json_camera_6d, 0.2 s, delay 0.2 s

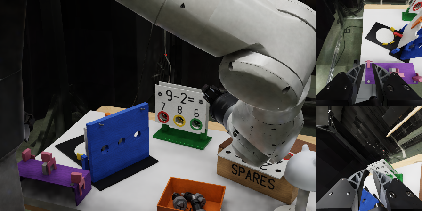R 125 -26 981, -29 -37 88, 69 55 46, 17. L -346 83 987, 16 62 77, 94 13 -30, 20. Camera 611, 0 -91 -42
{"right": {"position": [0.125, -0.026, 0.981], "rotation": [0.660, -0.744, -0.100, 0.693, 0.553, 0.462], "gripper": 0.017}, "left": {"position": [-0.346, 0.083, 0.987], "rotation": [0.289, -0.771, 0.568, 0.945, 0.133, -0.300], "gripper": 0.020}}

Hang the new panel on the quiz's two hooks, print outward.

{"right": {"position": [0.130, -0.007, 0.959], "rotation": [0.829, -0.519, -0.207, 0.551, 0.700, 0.453], "gripper": 0.018}, "left": {"position": [-0.346, 0.083, 0.987], "rotation": [0.288, -0.771, 0.569, 0.945, 0.132, -0.299], "gripper": 0.020}}
